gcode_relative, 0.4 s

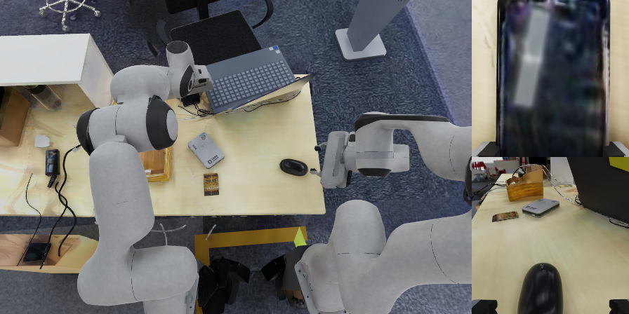R 342 -269 88, 28 78 -56, 94 -35 0, 76. L 689 170 14, 0 0 -100, 19 -98 0, 61. Camera -45 35 1057, 40 -3 -92, -8 -100 0

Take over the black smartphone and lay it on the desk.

T1 G91 G1 X0.0 Y0.0 Z0.0 A0.0 B0.0 C0.0 S78.0
T2 G91 G1 X-3.8 Y2.9 Z24.6 A-0.2 B0.1 C-0.5 S53.3
